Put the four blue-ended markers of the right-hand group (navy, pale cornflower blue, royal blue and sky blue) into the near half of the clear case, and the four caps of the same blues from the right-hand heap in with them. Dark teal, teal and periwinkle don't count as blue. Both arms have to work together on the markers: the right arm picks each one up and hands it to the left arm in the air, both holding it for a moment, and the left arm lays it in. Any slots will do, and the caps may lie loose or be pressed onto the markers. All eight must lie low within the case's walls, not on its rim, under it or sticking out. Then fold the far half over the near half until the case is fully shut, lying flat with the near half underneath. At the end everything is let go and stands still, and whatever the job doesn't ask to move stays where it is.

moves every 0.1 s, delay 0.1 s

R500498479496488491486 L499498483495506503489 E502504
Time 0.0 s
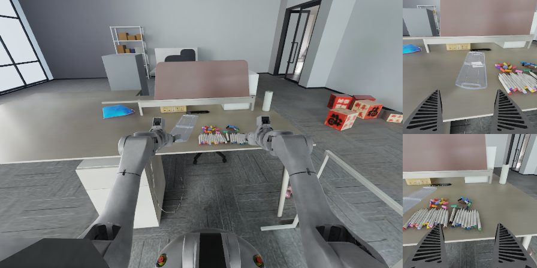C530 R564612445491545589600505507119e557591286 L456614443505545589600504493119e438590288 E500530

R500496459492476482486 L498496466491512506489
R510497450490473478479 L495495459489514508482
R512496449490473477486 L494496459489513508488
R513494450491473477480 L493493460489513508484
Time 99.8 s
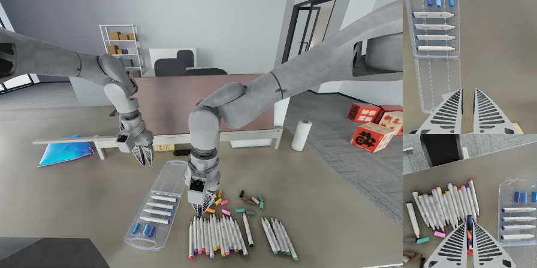C531 R491626332501600502402500517010e577512323 L440618389501599512402498521025e419493314 E500530

R433506480500498502500 L515520510
R436508481 L515521510
R459520486 L511522507
R481533490e477517498 L508523505
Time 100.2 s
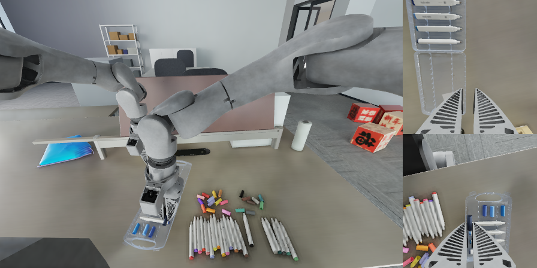C531 R468630326499600502401499516010e558518325 L446626392502599512402499521025e424497318 E500530

R493524496e491509499 L502523503
R495509497 L499523502
R498503497 L498515501
R499502497 L498507501
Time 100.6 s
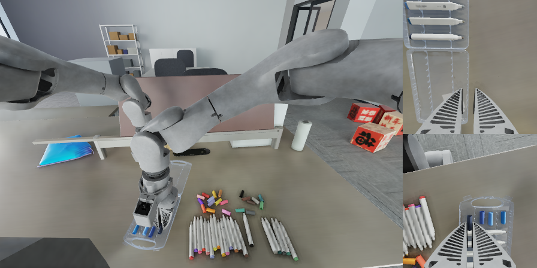C531 R466636326499600502401499516010e554521325 L447633393502599512402499521025e426502320 E500530

R499501498 L498502502
R499501498 L498501502
R499501498 L498501502
R499500498 L498501502
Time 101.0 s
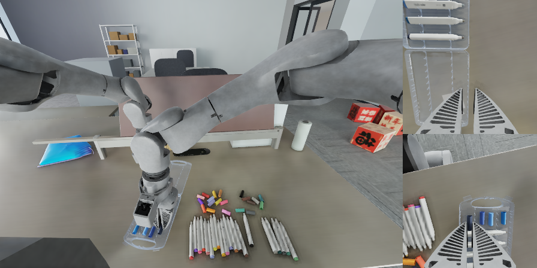C531 R466636326499600502401499516010e554521325 L447634393502599512402499521025e426502321 E500530

L497500501
L498500501
hold
hold
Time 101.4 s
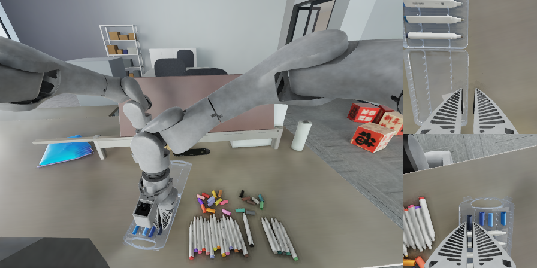C531 R466636326499600502401499516010e554522325 L447634393501599512402499521025e427502321 E500530

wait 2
R500507500
R500513500
R501511501 L502505501499501500500
R500506502 L505510501500502500500
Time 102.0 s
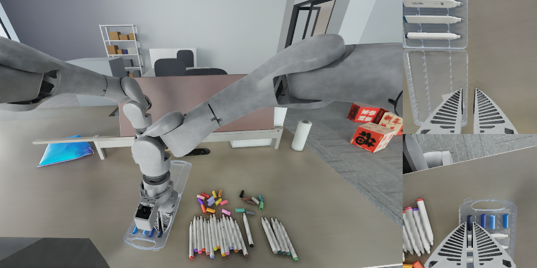C531 R466639325499600501401499516010e553523325 L447635394501599512402499521025e427503321 E500530

R500503503500500500507 L504512498
R500502504501500500507 L503510499
R501496503501500500505 L501506499
R502491503 L500503500
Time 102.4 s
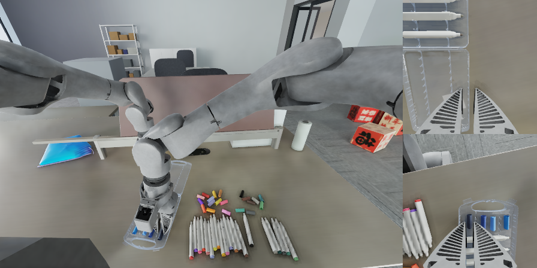C531 R466640324499600501401499515015e554523325 L448638393501599512403498523025e428504322 E500530

R504477508 L500502500499500500475
R508467510 L500501500499500500475
R512471516496511508521 L500501498500500500493
R514480521491522516521 L500501498
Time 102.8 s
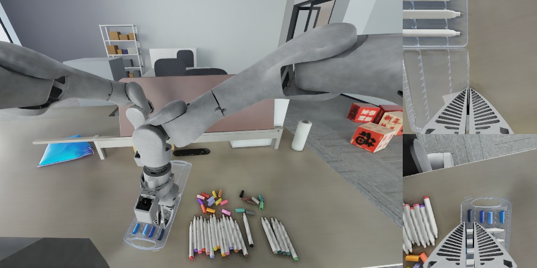C531 R468630326494600499402494520025e563520324 L448638394501599512403498523002e429505322 E500530

R517484527488529520511
R517486526487530522500
R519491529487531522500 L500499499501500500498
R520496530486531521500 L500498499503500500498
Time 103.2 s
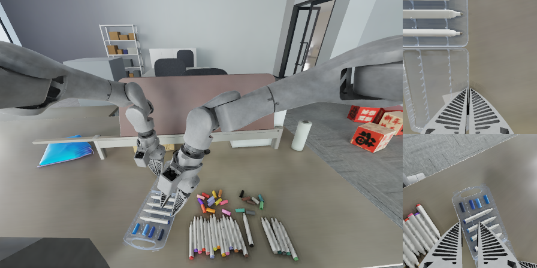C531 R471624334465593491420475554035e587525321 L448638394501599513403498523002e427504321 E500530

R520499531486531521500 L500494499507500499498
R519499529486530522500 L500491500510499498498
R519500529486530521500 L498488501512499497498
R519501529486530521500 L498487501513499497498
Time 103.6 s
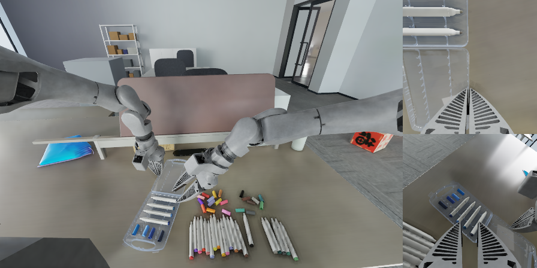C531 R477621349431572498467471590035e611539305 L448636393503597525403497523002e415501315 E500530

R517502529487529521500 L498487500513499497498
R517503529487529522500 L499487499513499497498
R517505530479525517500e508525476 L499488498512499498498
R516507529472520514500e498519491 L499489498511499498498
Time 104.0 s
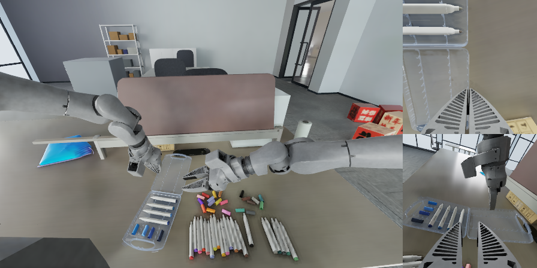C531 R481618361416552515508485598035e619548293 L448632392506591541403496523002e403501306 E500530

R513509528469517512500 L499492498508499498498
R511507528468515512500 L499494498506499498498
R509506531468515512500 L499496500504500499498
R509507531468515512500 L498498501
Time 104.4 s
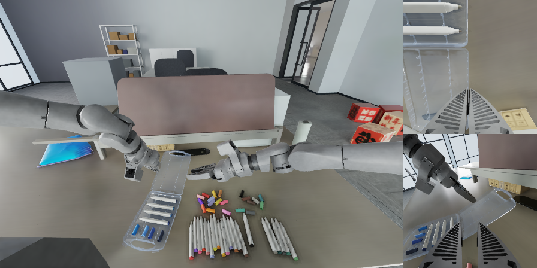C531 R487619376410540517533539586035e615554294 L448629391508586550403496522002e396503299 E500530

R507507531468514512500 L499499502
R506508532467514512500
R504507531468514512500e471517515
R503507530469514512500e468518515
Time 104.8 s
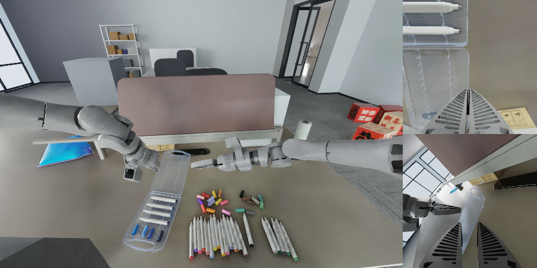C531 R490620392407531521537578550035e607558300 L448629391508586551403496522002e395503299 E500530

R499511512481507507500
R496506501495501502500
R497499499
R499498499
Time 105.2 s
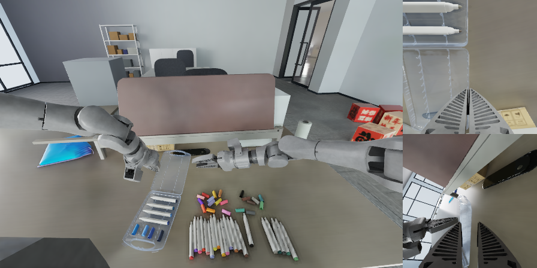C531 R490623395407529523535587534035e601562302 L448629392508586551403496522002e395503299 E500530

R499498500
R500498500
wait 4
R487504504
R474509507
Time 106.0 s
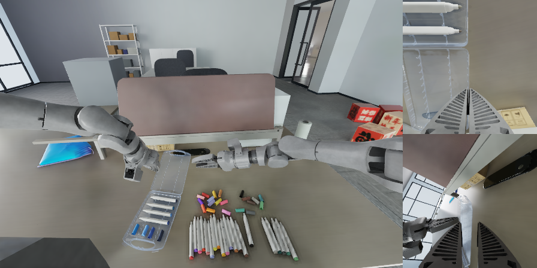C531 R489623395407528523535588534035e600562303 L448629392508586551403496522002e395503299 E500530

R469511507
R472512506
R480511504
R486509502
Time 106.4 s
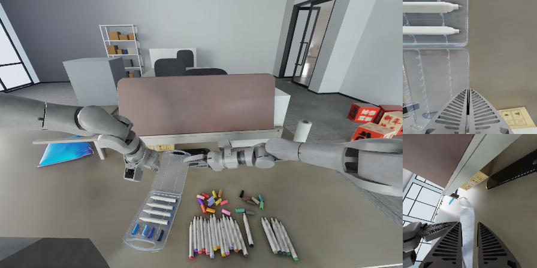C531 R479626399407527523534588534035e591565306 L448629392508586551402496522002e395503299 E500530

R493506500 L500500500500500500520
R497504498 L500500500500500500520
R500504499 L500500500500500500514
R501504499
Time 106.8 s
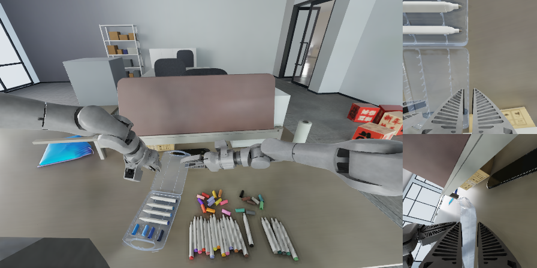C531 R476627399407527523534588534035e588566307 L448628392508586551402496522019e395503299 E500530

R501503498
R500503498
R501503499
R501499499503499499500 L500490496499499500500
